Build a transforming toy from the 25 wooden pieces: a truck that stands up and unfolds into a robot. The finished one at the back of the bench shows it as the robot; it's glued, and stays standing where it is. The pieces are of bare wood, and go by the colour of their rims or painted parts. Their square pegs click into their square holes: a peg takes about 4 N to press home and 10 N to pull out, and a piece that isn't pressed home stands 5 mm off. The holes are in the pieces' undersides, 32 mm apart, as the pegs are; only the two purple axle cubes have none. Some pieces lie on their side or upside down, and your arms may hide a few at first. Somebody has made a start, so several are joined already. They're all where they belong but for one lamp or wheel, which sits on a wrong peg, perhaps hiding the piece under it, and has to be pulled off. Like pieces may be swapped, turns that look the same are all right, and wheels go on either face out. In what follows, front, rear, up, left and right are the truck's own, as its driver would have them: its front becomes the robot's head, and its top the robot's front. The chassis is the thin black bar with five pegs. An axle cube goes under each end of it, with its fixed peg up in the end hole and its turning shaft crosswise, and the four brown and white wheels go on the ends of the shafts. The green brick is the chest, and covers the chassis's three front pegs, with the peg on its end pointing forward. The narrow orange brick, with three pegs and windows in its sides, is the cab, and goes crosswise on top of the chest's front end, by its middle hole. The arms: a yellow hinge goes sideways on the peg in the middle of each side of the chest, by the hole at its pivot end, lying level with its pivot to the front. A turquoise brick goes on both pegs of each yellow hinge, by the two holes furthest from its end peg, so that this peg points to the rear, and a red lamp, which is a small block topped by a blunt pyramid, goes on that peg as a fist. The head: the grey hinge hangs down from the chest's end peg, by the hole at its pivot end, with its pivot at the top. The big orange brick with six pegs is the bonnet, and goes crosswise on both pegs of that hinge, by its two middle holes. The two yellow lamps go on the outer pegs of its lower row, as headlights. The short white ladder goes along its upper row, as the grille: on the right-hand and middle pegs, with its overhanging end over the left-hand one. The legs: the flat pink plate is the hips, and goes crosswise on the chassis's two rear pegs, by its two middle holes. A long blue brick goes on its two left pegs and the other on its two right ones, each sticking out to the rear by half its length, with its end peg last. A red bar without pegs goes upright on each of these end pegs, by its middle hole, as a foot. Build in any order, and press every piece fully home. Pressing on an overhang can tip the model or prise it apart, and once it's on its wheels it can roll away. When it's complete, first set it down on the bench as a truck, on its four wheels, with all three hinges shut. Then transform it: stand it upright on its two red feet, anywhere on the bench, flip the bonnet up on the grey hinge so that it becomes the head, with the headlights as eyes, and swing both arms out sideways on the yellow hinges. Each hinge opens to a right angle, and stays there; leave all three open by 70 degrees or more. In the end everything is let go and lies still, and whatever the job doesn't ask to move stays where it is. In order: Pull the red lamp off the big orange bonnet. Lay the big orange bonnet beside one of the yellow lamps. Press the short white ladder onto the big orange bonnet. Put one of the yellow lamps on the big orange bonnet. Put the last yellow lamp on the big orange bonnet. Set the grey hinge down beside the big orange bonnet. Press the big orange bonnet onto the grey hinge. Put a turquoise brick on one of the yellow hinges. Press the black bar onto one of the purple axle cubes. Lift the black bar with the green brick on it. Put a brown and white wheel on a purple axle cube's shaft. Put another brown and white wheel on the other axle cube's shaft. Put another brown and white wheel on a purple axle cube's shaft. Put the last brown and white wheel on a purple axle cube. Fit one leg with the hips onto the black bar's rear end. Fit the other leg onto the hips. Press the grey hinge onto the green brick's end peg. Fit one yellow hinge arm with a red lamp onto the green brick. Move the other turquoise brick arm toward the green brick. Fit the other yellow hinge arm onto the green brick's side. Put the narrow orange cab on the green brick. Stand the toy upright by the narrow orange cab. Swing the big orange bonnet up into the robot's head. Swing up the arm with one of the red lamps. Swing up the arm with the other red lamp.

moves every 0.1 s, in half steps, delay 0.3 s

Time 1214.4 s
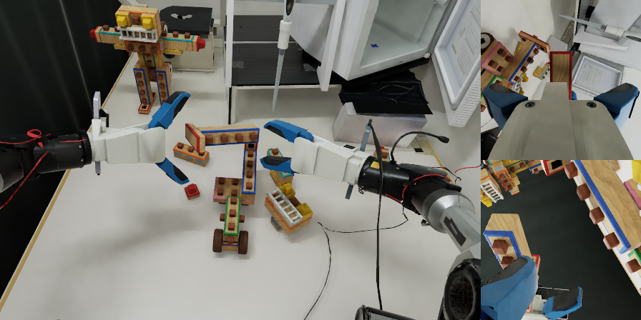C548 R518620369425527560496590456060 L484619370582529549504411546029

L499498506
L499500506
L499500506
L501500504
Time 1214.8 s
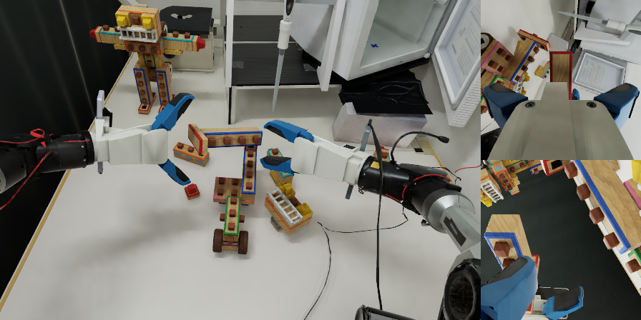C548 R518620369425527560496590456060 L486619369582529548507410543029

hold
hold
hold
hold
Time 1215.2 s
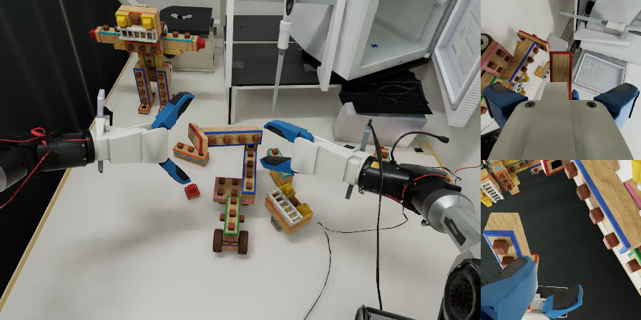C548 R518620369425527560496590456060 L486619370583529548506410543029

hold
R485506510501500502487
R472508519501498502487
R475510523501500502494
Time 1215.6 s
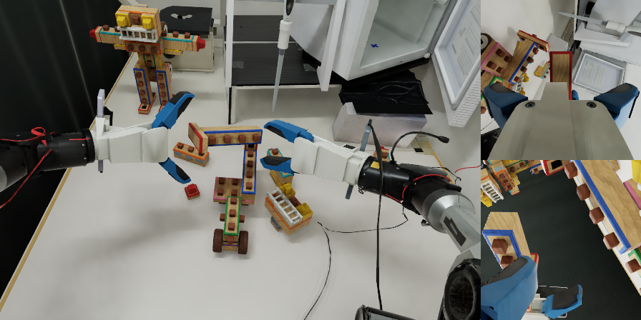C548 R518620369425527560496590456060 L486619370582529548506410544029

R484514528
R487512528
R489510529502504496500
R491508525502504496500
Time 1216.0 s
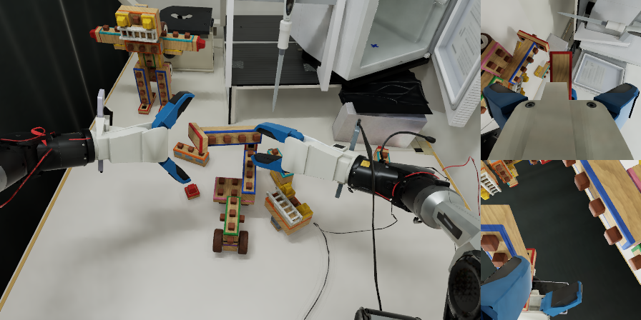C548 R513620370422525558495589455048 L486619370582529548506410544029

R494506525503504498500
R494502525505504496500
R494502525505504496500
R494502525503504495500
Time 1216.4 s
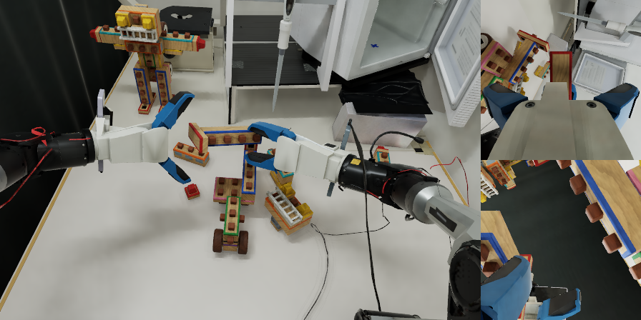C548 R510622372422525558494589455048 L486619370583529548506410544029

R497500522
R502500519
R506500513
R506498513
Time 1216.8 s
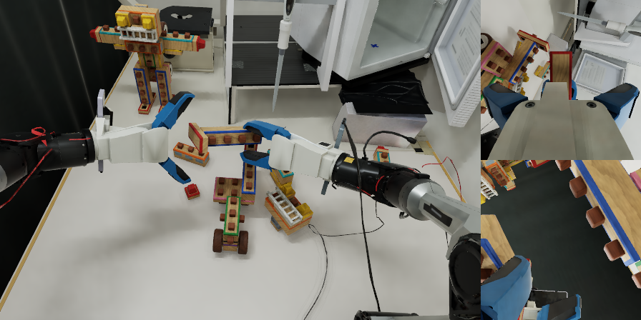C548 R508623374423525559494589455048 L486619370583529548506410544029

R507498512
R507500512
R506500511
R503500508
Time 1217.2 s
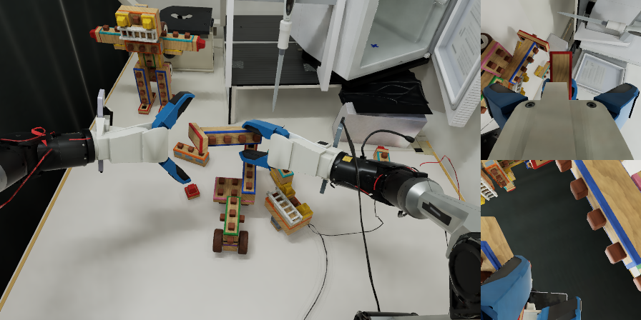C548 R507623375423525559494589455048 L486619370583529548506410544029

R502500503
hold
hold
hold
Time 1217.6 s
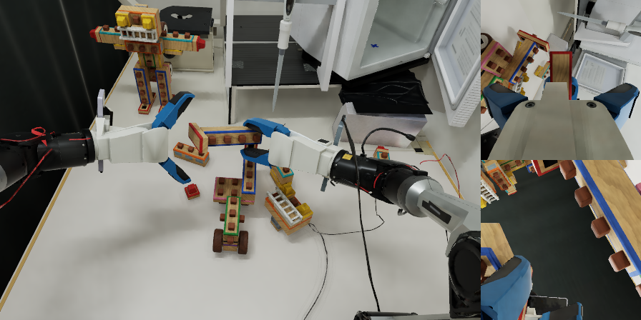C548 R508623376424525560495590456048 L486619370583529548506410544029

R499500498500498500460
R499500498500498500460
R499500498500498500468
R498500497500498500471
R498500497500498500472
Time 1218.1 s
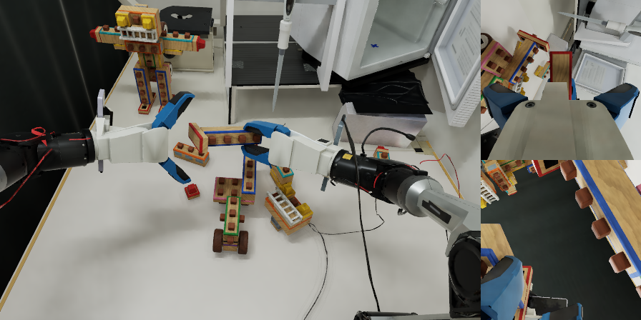C548 R508623376424525560495590456031 L486619370583529548506410544029

R498500497500498500472
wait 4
L499500498500500500519
L500500500502500499519
L500500500500500500515
R500496500
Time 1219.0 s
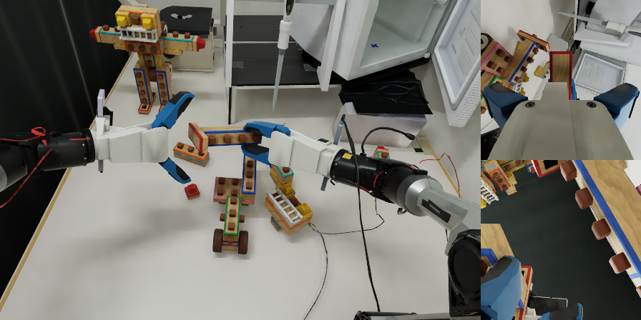C548 R508623376424525560495590456029 L486619370583529548506410544030

R501494502 L497502502
R501494502 L497502502
R502496503 L497502502
R502496503 L482492494
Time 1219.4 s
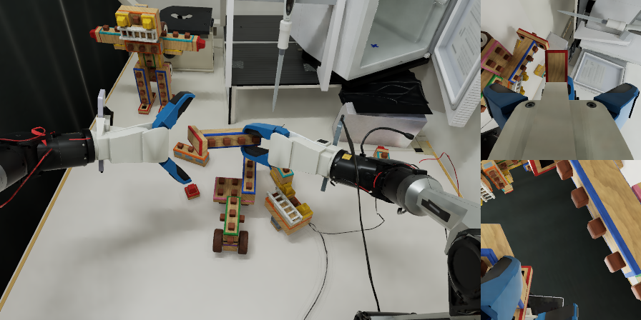C548 R508624376424526559497590456029 L486619370583529548506410544047

R501496502 L467482488
R500496503 L446474499497494500500
R500496503 L433472515496488498500
L450482514496490498500
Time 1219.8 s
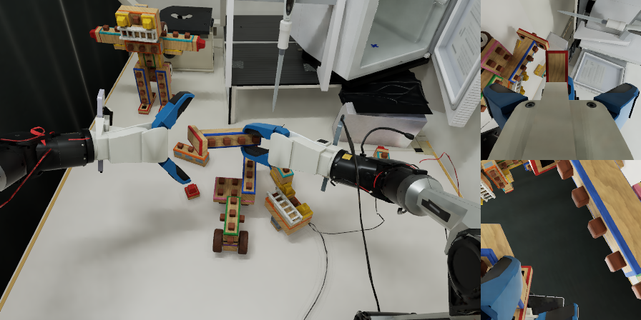C548 R508624376423526559497590456029 L485618369583529548506410544047

R501492524498510504490 L453488521494488499500
R501486550497516505490 L451488528493488501500
R503480574492526506490 L462492522494490499500
R505480588489532506490 L477498513497494500500
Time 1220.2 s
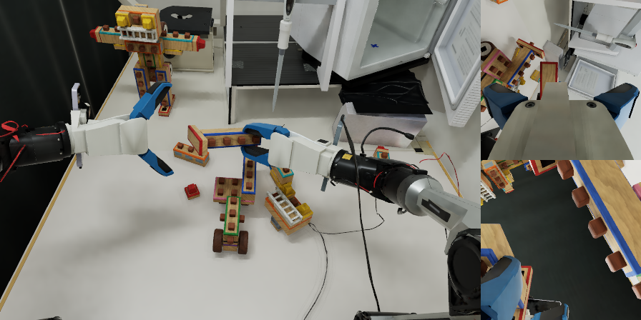C548 R508623376424526559496590456029 L476615372580529552502411546047

R507486581489530506490 L492506503
R506486582486532508490 L498506501
R503484584485534510490 L498506501
R500486568486530508490 L497506500
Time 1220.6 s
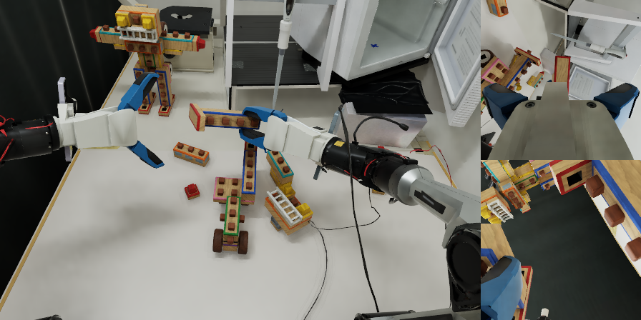C548 R507620385429524566489589455029 L470613375577529556499412547047

R501486566484532512490 L497506500
R498486568481534515490 L500504500
R491488566478538517490 L500504500
R489490560475540520490
